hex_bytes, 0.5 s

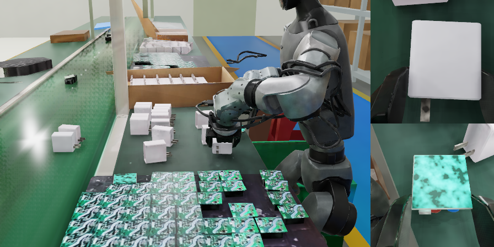R 153 372 1042, -31 55 -78, -93 0 37, 41. L 91 374 900, 1 78 62, 100 0 -1, 49. Camera 404, 0 33 94, 100 0 0

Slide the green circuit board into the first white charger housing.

86D79A8C28EB809757981840933859708808941891
